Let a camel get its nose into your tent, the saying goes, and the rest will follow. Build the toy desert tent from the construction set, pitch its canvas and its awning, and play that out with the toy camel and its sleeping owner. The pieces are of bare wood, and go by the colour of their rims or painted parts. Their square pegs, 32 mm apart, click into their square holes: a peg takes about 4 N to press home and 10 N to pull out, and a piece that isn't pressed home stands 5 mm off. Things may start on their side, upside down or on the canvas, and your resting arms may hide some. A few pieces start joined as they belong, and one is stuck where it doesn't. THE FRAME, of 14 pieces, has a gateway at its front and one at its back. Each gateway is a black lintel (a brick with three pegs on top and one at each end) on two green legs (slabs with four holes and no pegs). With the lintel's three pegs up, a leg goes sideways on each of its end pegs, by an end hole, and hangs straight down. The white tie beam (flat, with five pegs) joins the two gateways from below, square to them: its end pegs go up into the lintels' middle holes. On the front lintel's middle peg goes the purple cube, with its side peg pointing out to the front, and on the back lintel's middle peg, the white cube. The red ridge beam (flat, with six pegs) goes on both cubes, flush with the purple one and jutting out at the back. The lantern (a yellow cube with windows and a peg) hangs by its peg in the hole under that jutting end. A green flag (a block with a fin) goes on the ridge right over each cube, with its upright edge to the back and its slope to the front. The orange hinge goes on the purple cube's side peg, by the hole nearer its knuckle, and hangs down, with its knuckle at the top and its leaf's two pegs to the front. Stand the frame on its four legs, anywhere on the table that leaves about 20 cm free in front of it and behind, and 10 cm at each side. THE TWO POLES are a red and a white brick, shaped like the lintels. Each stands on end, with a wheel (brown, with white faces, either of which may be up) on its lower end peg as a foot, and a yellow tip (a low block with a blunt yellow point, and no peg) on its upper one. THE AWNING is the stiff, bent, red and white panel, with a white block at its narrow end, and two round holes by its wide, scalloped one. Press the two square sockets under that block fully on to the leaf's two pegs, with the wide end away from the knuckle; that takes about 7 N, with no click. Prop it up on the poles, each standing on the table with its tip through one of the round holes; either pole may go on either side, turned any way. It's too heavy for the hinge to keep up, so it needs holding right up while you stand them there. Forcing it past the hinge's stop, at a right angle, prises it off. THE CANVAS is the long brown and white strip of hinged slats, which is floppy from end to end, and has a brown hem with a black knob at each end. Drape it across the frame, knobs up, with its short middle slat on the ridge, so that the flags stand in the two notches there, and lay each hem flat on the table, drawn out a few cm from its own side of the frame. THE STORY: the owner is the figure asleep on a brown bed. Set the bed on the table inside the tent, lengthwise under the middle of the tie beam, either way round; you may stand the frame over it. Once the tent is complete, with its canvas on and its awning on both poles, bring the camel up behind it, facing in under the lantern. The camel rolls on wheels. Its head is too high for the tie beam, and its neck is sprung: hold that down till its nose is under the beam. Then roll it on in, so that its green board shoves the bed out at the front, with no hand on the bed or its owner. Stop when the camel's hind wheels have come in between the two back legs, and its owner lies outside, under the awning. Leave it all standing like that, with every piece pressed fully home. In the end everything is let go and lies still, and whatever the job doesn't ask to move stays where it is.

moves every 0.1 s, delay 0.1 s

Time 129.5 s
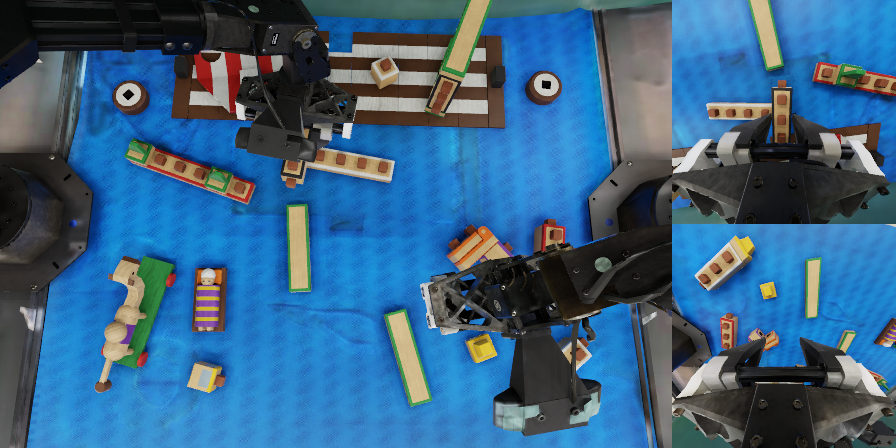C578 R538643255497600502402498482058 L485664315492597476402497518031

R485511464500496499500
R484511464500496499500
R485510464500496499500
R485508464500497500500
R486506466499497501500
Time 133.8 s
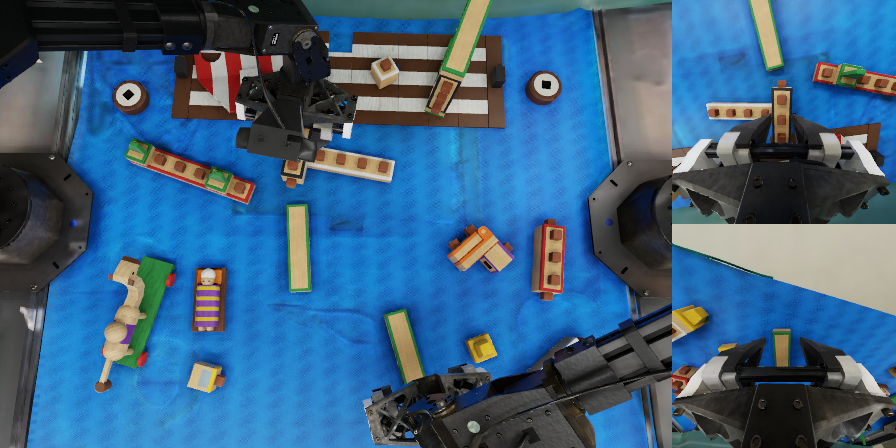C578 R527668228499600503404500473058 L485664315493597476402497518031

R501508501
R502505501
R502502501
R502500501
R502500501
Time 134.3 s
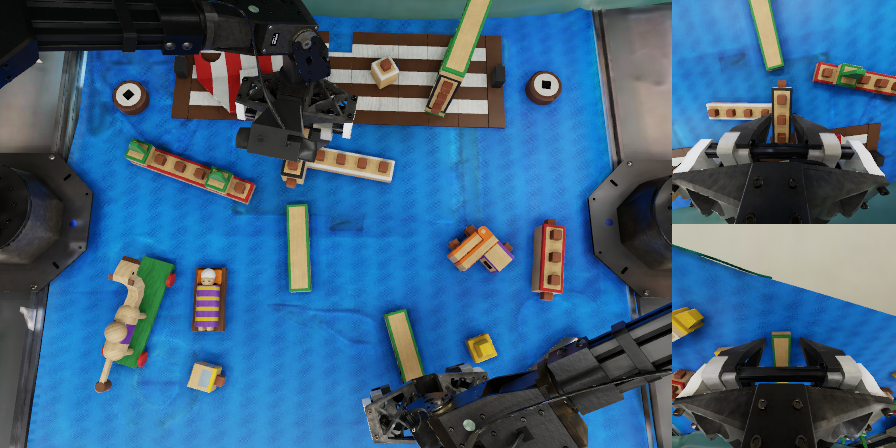C578 R527670228499600503404500473058 L485664315493597476402497518031

R502500501
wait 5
R499498500
R499498500
R499498500
hold
hold
R499498500
R500498500499499501460
R500499500499499501460
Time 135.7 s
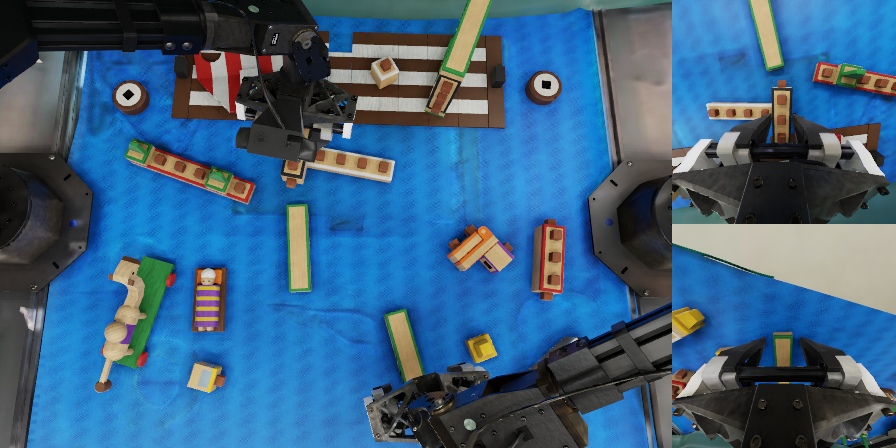C578 R527671228499600503404500473046 L485664315493597476402497518031

R499498500499499501460
R499497499499500500470
R499497500500500500470
R499497499499500500470
R498497499
R498497499
R498497499
R498497499
R498497499
R498497500
R498497499
R498497499
R498497500
R498497500
R498497500
R498497500
R498497500
R498497499
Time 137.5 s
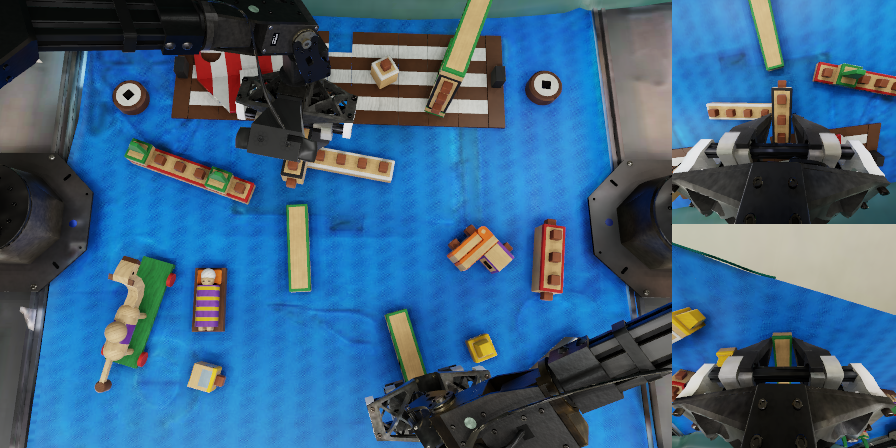C578 R528671228500600503404501473031 L485664315493597476402497518031

R498497500
R498497500
R498497500 L502486501501500499490
R498498500 L504471502501500497490
R498498500 L505471502501500497490
R498498500 L504468500503502497490
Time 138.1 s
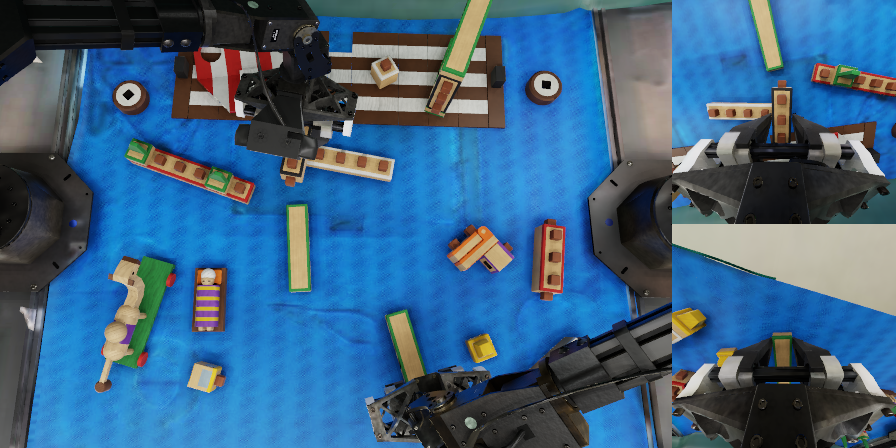C578 R528671228500600502404501473031 L485661315492597476402496518031

R498498500 L503468497504503499490
R498498500 L502468489508507501490
R498498500 L501471483511511504490
R495483499499500502490 L500474478514513505490
R493468497499500504490 L500476477516514505490
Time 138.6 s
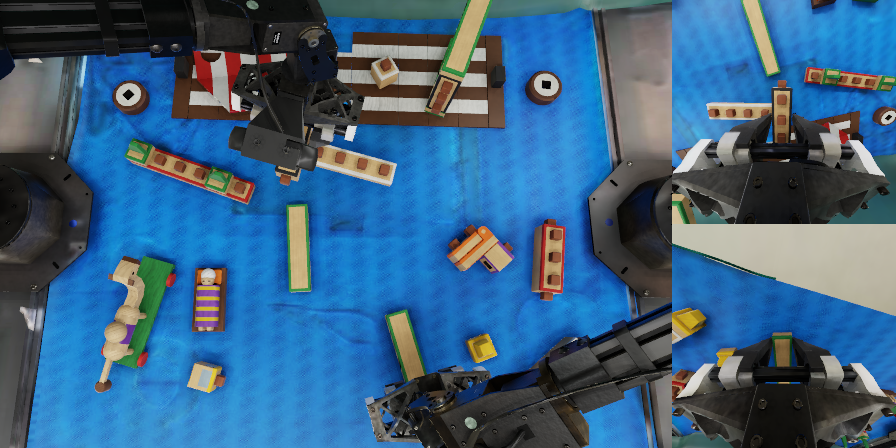C578 R528670228500600502404500473031 L484651310483598488405487528031

R493471497499500504490 L501481486511509502490
R498472498499499503490 L500481485512509502490
R503471501 L499479485515509503490
R512467505498499503490 L499480482516511504490
R518466509497499505490 L498485480515511505490
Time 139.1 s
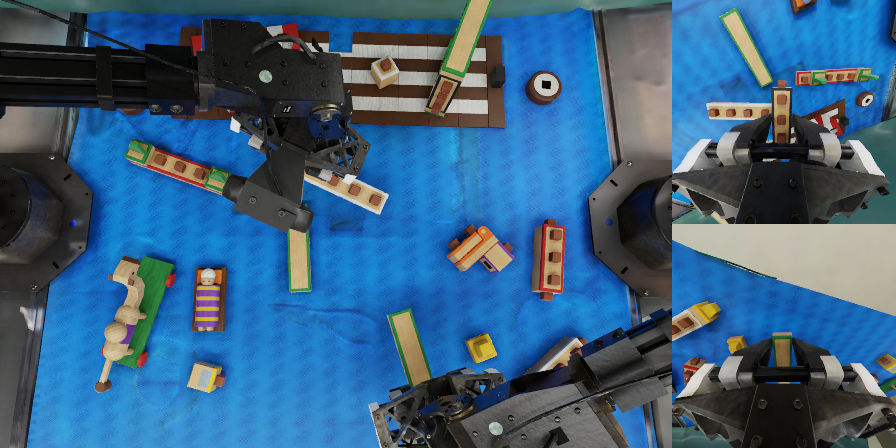C578 R528657229496600500404496473031 L483646302474596511412472538031

R522472511497499504490 L498489485513509504490
R520474514497501506490 L499487488513507503490
R516473517496502508490 L500485488513507502490
R513472519495503509490 L502484487513508501490
R509472523494505510490 L502486485514508501490
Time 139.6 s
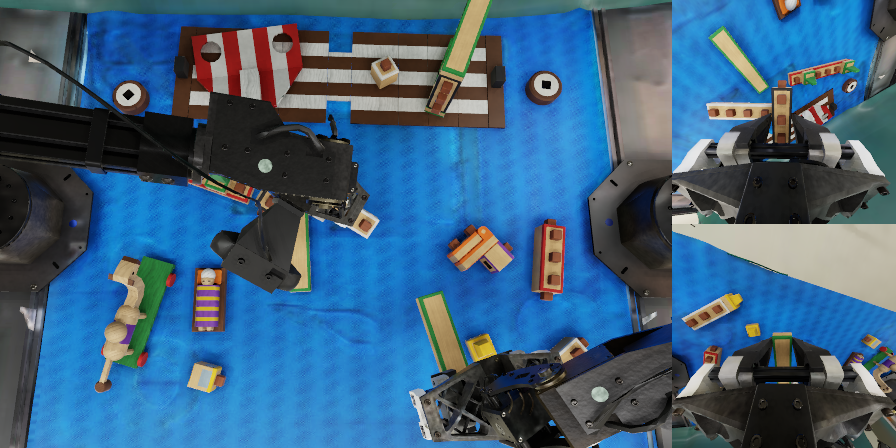C578 R536642234484599493405483474031 L483641296472590532419460542031

R503472527494507511490 L502488484516508501490
R501477525495507510490 L502489487514507501490
R497478525495507511490 L501489486515507501490
R494477527494508512490 L500487486517507500490
R494483524495508509490 L500488487514506500490
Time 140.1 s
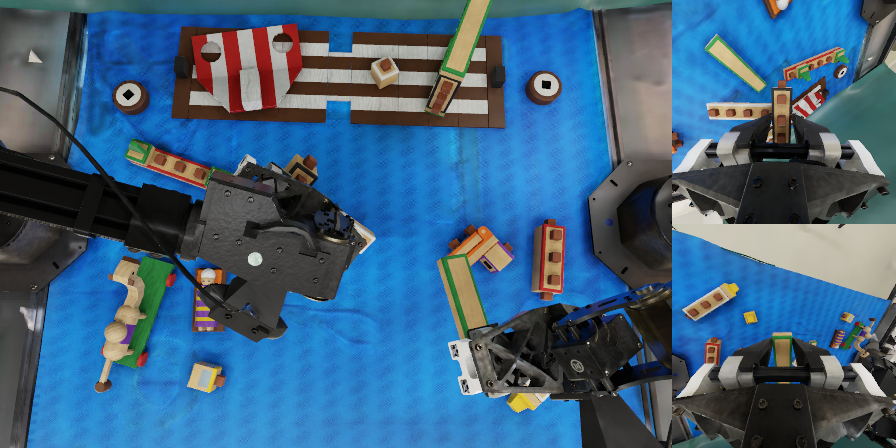C578 R537628245465593486408463485031 L483637289474580554424449540031

R490484525496509509490 L501487486515507499490
R488483526496509510490 L501486486516506499490
R488485523496509509490 L501487489514505499490
R484486524497509508490 L500487487514505498490
R480485524497509509490 L501487488515505497490
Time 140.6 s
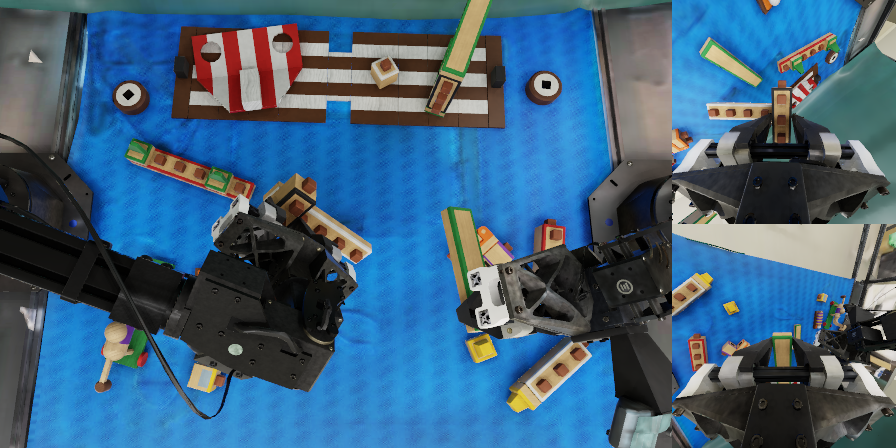C578 R532617255449584484415448499031 L482632283480568571427442535031

R477484525497510509490 L501487487515506497490
R472486526498510509490 L501487486515506497490
R467489526498510508490 L501487486515505497490
R465492526498510506490 L501488487515505496490
R462496525499509505490 L500493491512504497490
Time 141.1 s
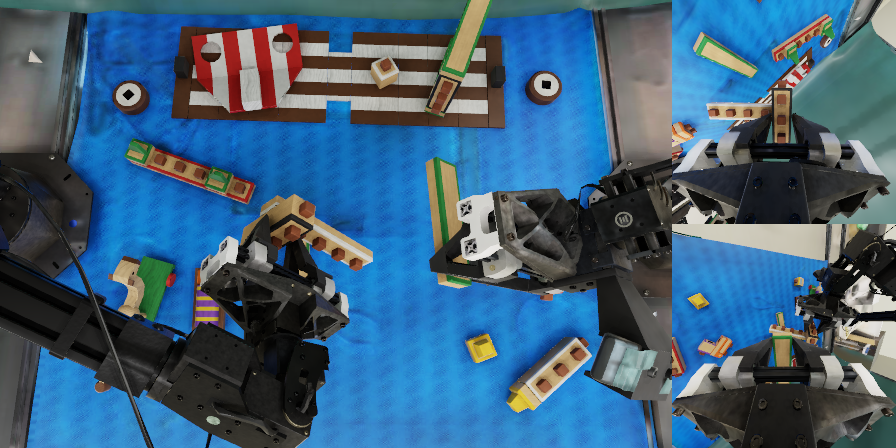C578 R523610266436576490423437513031 L482628277488551585427438527031

R459499522499508504490 L500499493510503498490
R459500521499508503490 L499503496508502499490
R457507517500507501490 L499509499507501501490
R459513513500505500490 L499512500505501503490
R463516510500504499490 L499512501505501503490
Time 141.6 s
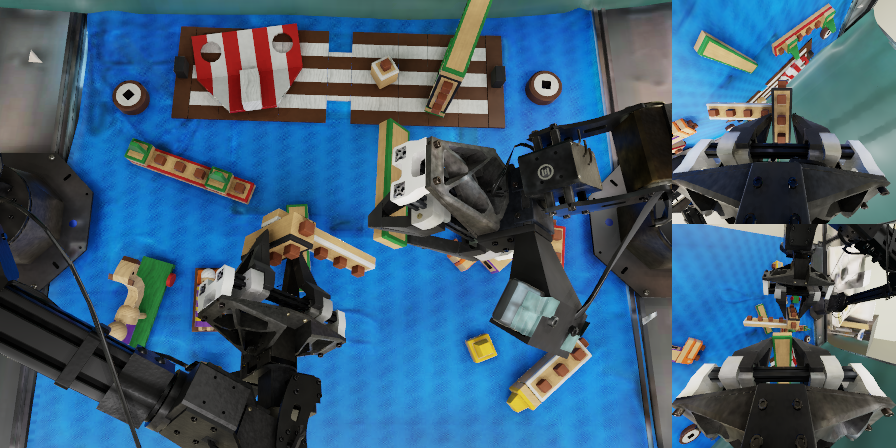C578 R509610274432573495428434519031 L482630274491544589426437524031

R475512507500503499490 L499507502504501502490
R480512504 L500502502
R482514503
R482515502499502499490
R483513502
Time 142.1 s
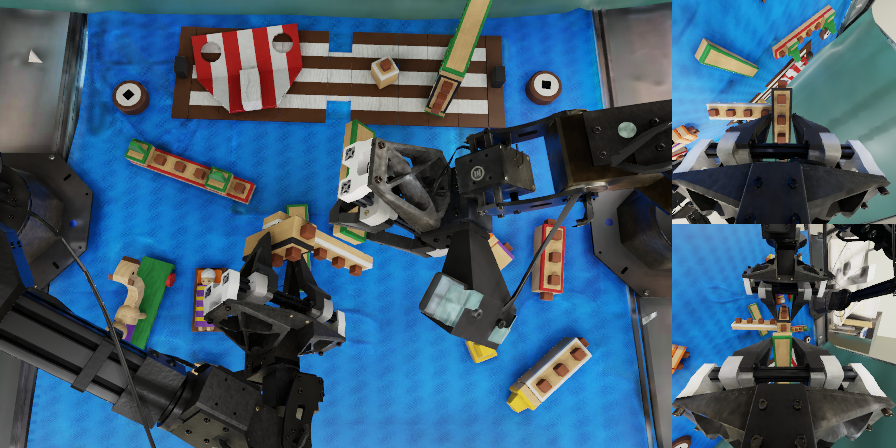C578 R500615275433574497427435521031 L482633274490542590427435522031

R487509502 L499499502
R489508502
R489509502
R488510502
R487510502
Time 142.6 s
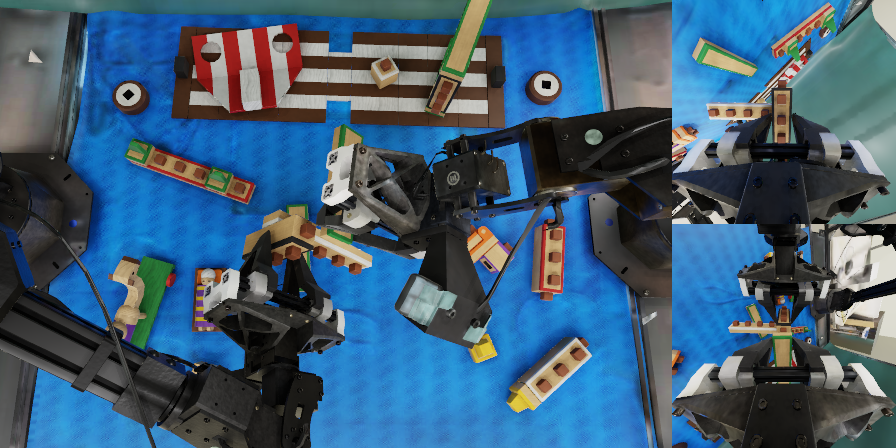C578 R498617275433574497427435521031 L482633274490541591428435522031

R488510501
R490507501
R492505501
R493504501
R493504501
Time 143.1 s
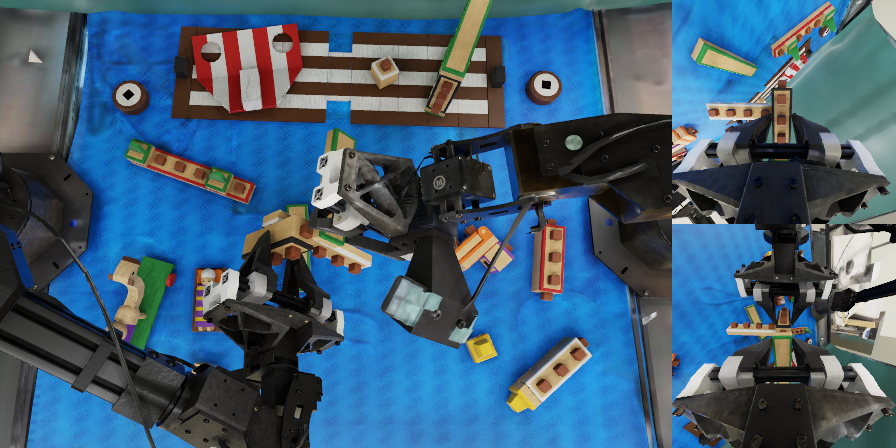C578 R496619275433574497427435521031 L482633274491541591428434522031

R493504501
R494504501
R494504502
R494504501
R494504502
R494504501
R494504501
R494504501
R494504501
R494504501
R496502501
R497501502
R498500502
R499500502
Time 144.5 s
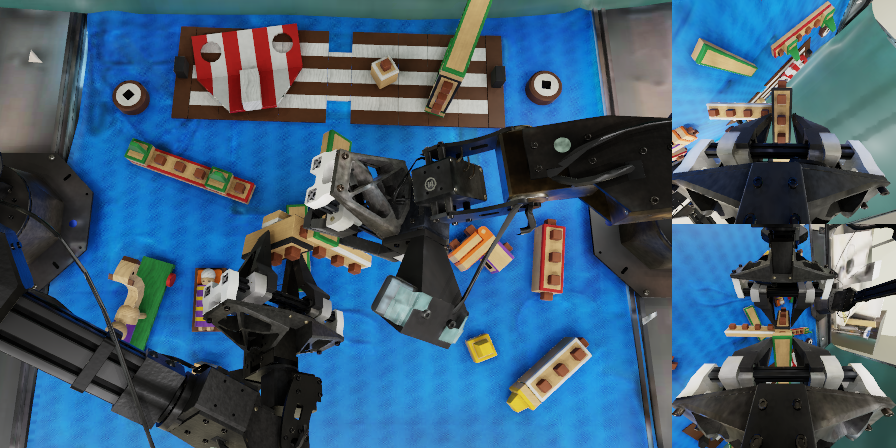C578 R495620275433574497427435522031 L482633274491541591428434522031

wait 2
R499501501 L502497501501501499490
R499500502501500500490 L504495503503501498490
R500500503502501500490 L505494503504502498490
R499499503 L504495503503501498490
L503497502
L501498501
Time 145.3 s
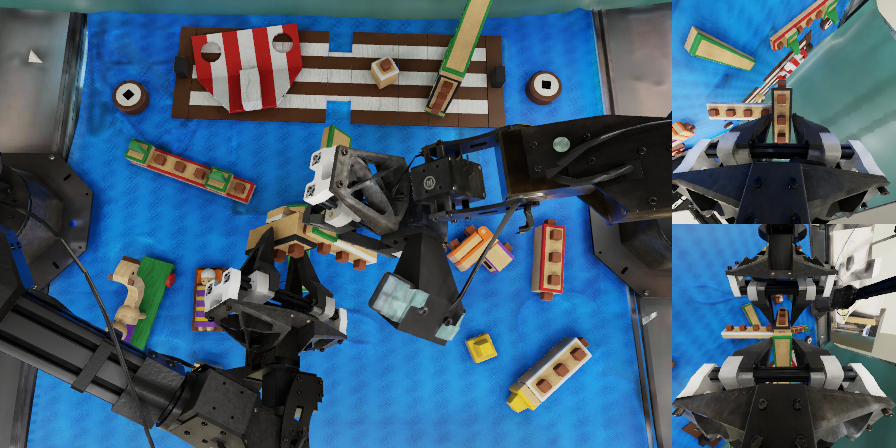C578 R494620276433574499428435522031 L483631275493537592427435521031

hold
hold
R500500500 L503497501502501499490
L505495502503501498490
L505495502503502498490
L504495502503501498490
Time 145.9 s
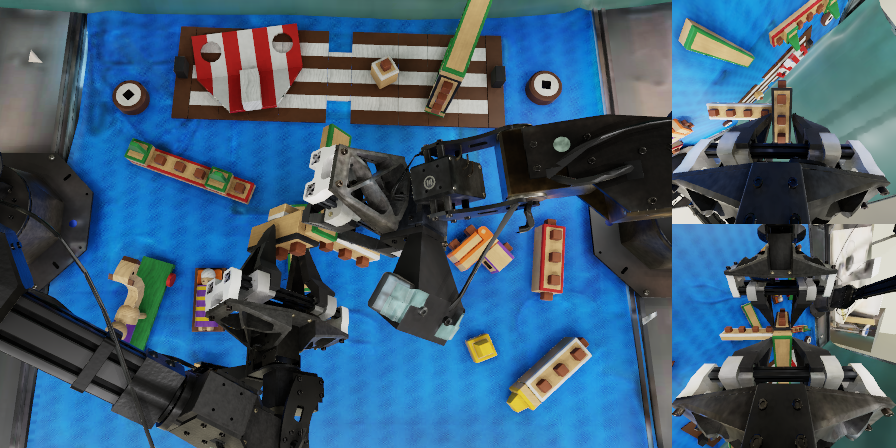C578 R494620276433574499428435522031 L484630276495535594426436520031

L504496502503501498490
L504496502502501498490
L503497501
R501502500 L502499501
hold
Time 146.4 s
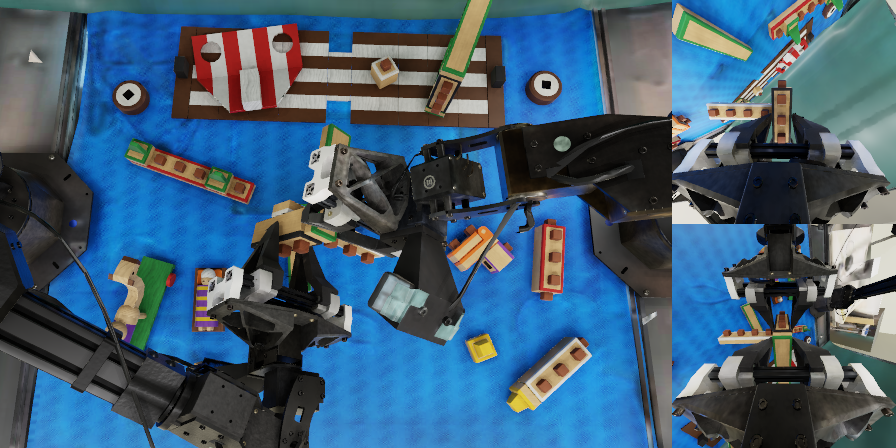C578 R494619276433574499428434522031 L485628276496533594425436519031

R501502500
hold
R500504500 L503498500
R499506500 L504496501501501498490
R500510501500500498490 L505493501501501497490
R501513501 L507491502501501496490
R501513501500501497490 L507490502500501496490
R502515501500501496490 L508488502500501495490
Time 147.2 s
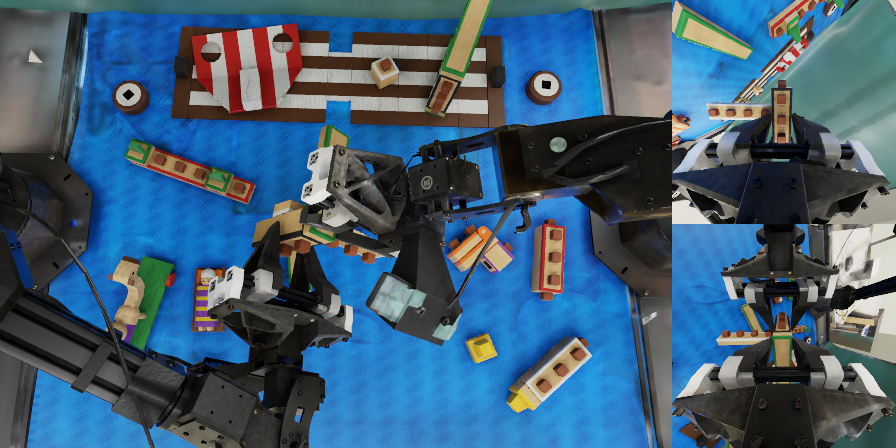C578 R494620276432574499428434522031 L485628276497533594425436519031

R502514502500501496490 L508488502500501495490
R502512502500500497490 L507488503501500495490
R502511501 L507488502501500495490
R502511501 L507488503501500494490
R501508500 L505490501501500495490
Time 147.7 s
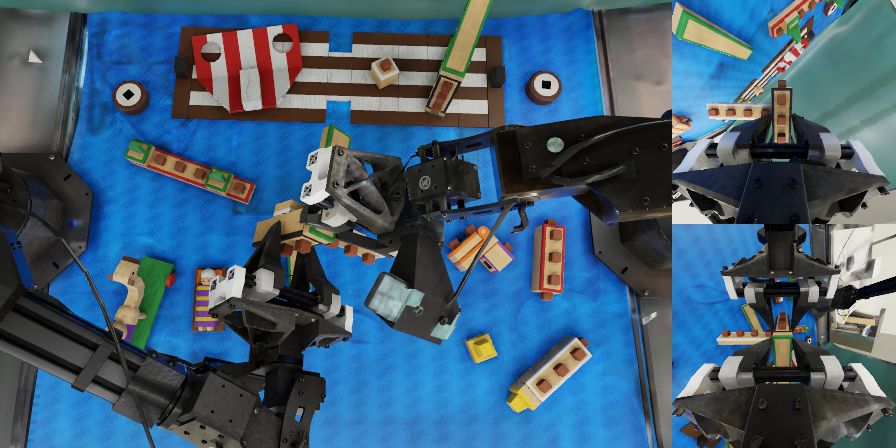C578 R494620276433574499428435522031 L486628276497533594426436520031

R501506501500501499490 L504493501501500496490
R501503501 L502495500500500498490
R501501500500500500490 L501498500
R501500500 L501498500500500499490
L501498500
R501499500 L501499499
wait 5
R500499500500500501529
R500499500500500501529
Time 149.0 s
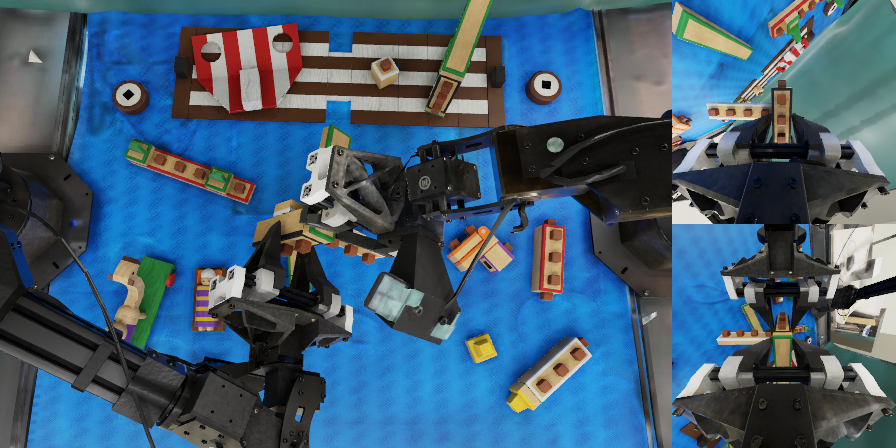C578 R494620277433574499428435522032 L486628276497533594426436520031

R501499500500500500525
R501499500500500500506
hold
hold
hold
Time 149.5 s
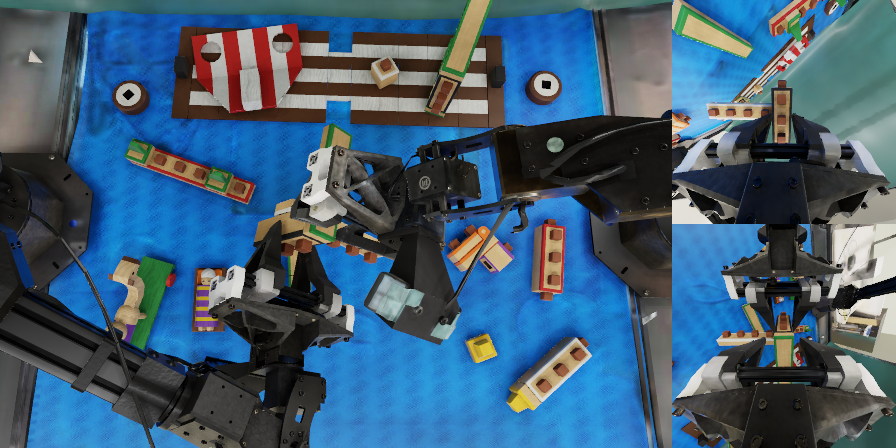C578 R494621277433575499427435522058 L486628276497532595425437520031

R507490500
R514483501500500502500
R521476501
R524476501
R517486501 L488491498501501501490
R509496501 L478481496501503501490
